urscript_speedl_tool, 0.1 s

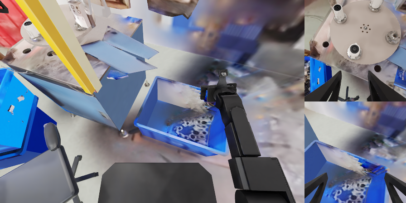R 291 527 384, 7 55 83, 99 -12 0, 99. L -455 204 428, -2 79 62, 100 -1 4, 45. Base. Camera 1093, 0 87 50, 100 0 0

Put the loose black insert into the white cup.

halt
